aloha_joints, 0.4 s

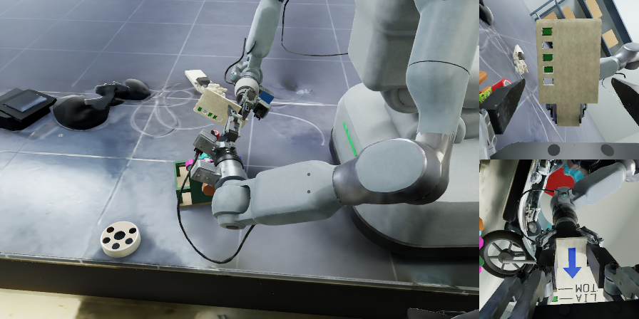R joints -10 50 -91 72 -62 -13 66, 350 0 265, 12 99 6, -50 0 87, 32. L joints 39 -48 29 -68 -81 19 66, 404 27 294, 12 -99 6, -50 -1 87, 92. Camera 368 863 873, -1 -76 -65, -100 2 0
[0.677, -0.838, 0.509, -1.186, -1.417, 0.327, 1.147, 0.91, -0.180, 0.866, -1.591, 1.249, -1.074, -0.227, 1.155, 0.31]

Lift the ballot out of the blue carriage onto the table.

[0.667, -0.865, 0.512, -1.185, -1.416, 0.335, 1.132, 0.90, -0.180, 0.867, -1.591, 1.249, -1.074, -0.227, 1.155, 0.24]
